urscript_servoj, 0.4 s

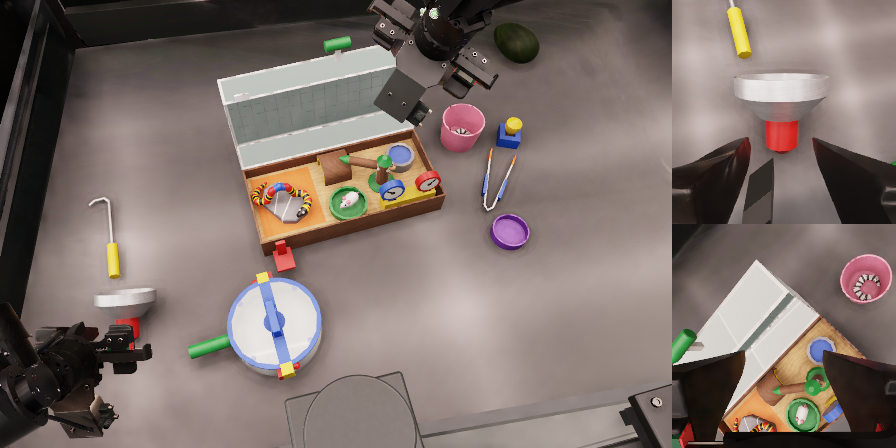R joints 9 134 76 -3 6 -126, 497 -190 235, 48 -4 -87, -64 -70 -32, 61. L joints 19 164 38 67 22 -155, 290 283 62, 55 -20 -81, -23 -97 9, 48. Camera 32 38 713, 47 -11 -88, -24 -97 0
servoj([0.1552, 2.3373, 1.3306, -0.0562, 0.1052, -2.1950]) # right
rq_move(68) # right
servoj([0.3265, 2.8647, 0.6611, 1.1706, 0.3850, -2.7027]) # left
rq_move(109) # left

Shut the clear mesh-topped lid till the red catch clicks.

servoj([0.2312, 2.4063, 1.4373, 0.0117, 0.1217, -2.0562]) # right
rq_move(66) # right
rq_move(108) # left
